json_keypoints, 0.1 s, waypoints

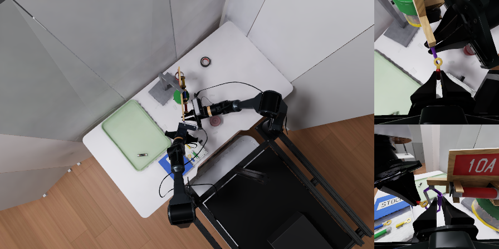R 332 34 156, 45 85 -28, 89 -46 0, 10. L 286 77 148, 31 -42 -86, -80 -60 0, 9. Camera 179 144 1284, 10 -9 -99, -65 -76 0
{"right": {"points": [278.7, -68.5, 189.5, 319.0, 40.5, 156.4, 345.6, 26.6, 156.4]}, "left": {"points": [249.2, 126.7, 250.2, 274.3, 67.8, 147.6, 297.6, 85.2, 147.5]}}

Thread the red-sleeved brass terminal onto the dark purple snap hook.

{"right": {"points": [281.7, -67.7, 192.2, 326.2, 40.1, 162.3, 343.9, 30.9, 162.3]}, "left": {"points": [248.5, 126.4, 249.0, 278.0, 69.9, 146.8, 292.7, 83.4, 145.6]}}
